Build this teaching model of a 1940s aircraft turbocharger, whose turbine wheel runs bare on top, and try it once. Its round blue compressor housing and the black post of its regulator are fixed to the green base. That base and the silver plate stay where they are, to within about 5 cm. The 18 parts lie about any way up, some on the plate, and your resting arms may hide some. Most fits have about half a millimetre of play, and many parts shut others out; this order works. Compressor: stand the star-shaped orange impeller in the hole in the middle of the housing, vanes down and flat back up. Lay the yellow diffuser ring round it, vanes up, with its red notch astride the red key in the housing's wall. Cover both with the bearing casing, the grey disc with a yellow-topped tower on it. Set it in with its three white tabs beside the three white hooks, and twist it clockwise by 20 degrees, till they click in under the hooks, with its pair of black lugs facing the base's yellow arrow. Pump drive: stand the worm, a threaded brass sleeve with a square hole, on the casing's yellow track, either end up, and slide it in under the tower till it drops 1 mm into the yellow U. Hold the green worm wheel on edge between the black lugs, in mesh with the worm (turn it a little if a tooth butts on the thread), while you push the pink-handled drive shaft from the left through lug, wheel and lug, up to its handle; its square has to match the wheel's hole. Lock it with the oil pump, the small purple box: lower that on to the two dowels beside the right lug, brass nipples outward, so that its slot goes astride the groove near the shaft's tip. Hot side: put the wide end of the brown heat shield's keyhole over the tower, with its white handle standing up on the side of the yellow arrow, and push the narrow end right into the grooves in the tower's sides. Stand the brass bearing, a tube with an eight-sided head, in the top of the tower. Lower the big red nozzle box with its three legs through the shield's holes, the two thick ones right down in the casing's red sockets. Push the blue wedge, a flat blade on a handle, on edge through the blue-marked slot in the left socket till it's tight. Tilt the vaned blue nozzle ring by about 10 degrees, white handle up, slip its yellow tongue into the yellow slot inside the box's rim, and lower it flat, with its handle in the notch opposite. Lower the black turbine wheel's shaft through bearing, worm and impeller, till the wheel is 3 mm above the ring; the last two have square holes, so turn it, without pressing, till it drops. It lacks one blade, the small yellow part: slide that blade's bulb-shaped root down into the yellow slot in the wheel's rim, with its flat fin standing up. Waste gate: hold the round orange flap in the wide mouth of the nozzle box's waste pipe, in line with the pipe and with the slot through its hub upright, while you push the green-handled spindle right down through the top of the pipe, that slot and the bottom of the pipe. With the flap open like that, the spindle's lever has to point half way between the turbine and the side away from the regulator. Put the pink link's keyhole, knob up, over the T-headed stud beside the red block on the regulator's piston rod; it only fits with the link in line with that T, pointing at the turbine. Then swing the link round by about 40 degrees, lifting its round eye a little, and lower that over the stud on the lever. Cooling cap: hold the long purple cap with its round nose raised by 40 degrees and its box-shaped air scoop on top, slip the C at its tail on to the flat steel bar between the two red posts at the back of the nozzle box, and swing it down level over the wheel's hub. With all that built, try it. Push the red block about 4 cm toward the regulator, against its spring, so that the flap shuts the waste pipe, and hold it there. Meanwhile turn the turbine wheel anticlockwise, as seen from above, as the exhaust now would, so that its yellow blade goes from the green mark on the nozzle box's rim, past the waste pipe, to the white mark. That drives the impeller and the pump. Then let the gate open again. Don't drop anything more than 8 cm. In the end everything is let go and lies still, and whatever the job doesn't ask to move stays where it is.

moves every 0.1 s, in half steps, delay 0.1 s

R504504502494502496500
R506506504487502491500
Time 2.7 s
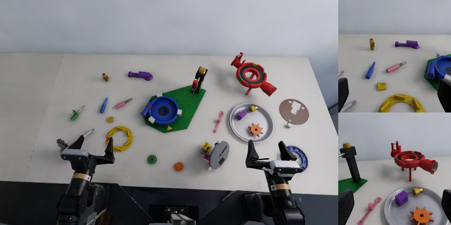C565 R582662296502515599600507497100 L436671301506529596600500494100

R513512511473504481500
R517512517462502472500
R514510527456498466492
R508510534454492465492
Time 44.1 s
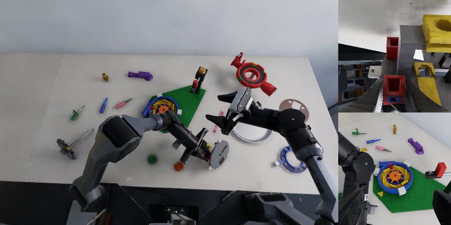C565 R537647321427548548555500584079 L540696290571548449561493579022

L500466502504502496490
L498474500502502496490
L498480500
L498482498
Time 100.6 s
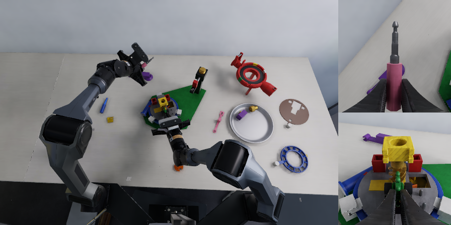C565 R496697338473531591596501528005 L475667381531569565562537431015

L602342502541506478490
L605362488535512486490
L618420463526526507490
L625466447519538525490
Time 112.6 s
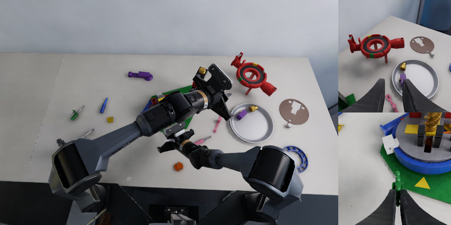C565 R500700312452571552583517554005 L547637327570552549556504417019

R636518418459474450496
R628510421467474456495
R611496450478488467496
R599484478487502479496
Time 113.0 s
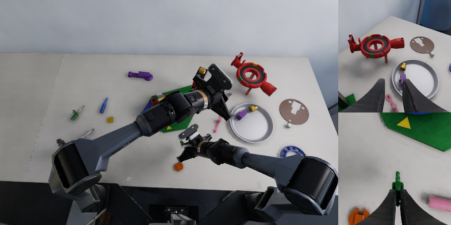C565 R520701301465588531579510561005 L547637327570552549556504417019

R585466511498516492495
R578452534506522502495
R589438543512532505496
R603430544514536505496
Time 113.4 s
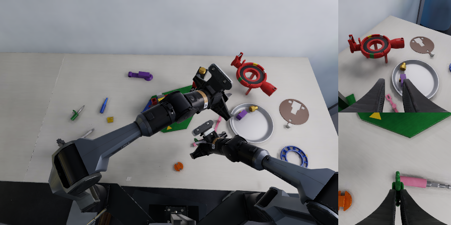C565 R533692307468587538585508551005 L547637327570552549556504417019

R624422535516542503496
R640418528518546503496
R651418512522550501496
R656420499524552499496
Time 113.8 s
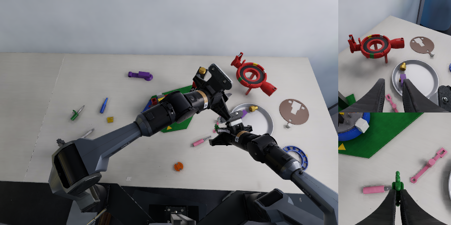C565 R555676314478579558596506528005 L547637327570552549556504417019

R651426481522554495496
R646432468522554493496
R614448470518544495496
R585460475516532495496
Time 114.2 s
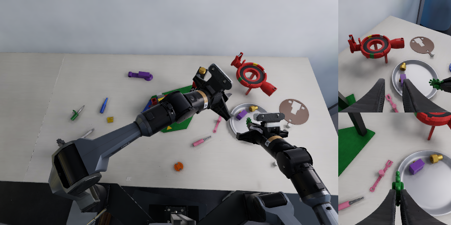C565 R578662312499568573600503499005 L547637327570552549556504417019

R545480483508516498496
R519496489502506498495
R506506492
R502508492
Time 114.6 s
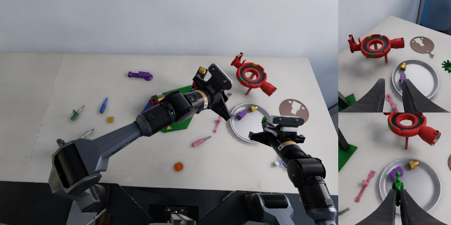C565 R584658311505563577600502492005 L547637327570553549556504417019

R502508494
R502508494
R500508494
R500506496
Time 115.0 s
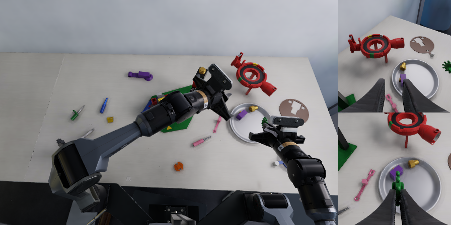C565 R584659310505564576600501492005 L547637327570553549556504417019

hold
hold
hold
L502514502
L506530502502498496500
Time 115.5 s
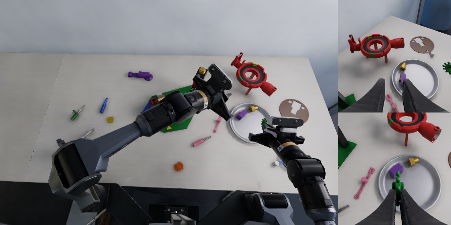C565 R584660310505565576600501492005 L547637327570552549556504417019

L506570498502500496500
L504604494504502496500
L495634478500504500507
L488650465498508504507
